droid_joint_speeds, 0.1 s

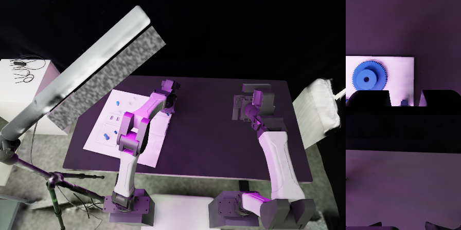R joints 1 73 73 -41 0 0, 343 -243 239, 75 2 -66, 2 -100 0, 73. L joints -20 128 100 -38 -4 -7, 460 85 29, 41 -8 -91, -21 -98 -1, 9. Camera -105 27 998, 50 3 -87, 3 -100 -2

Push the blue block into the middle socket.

[0.00, 0.00, 0.00, 0.00, 0.00, 0.00, 0.01, 0.00, -0.05, 0.04, -0.03, 0.01, 0.01, 1.00]
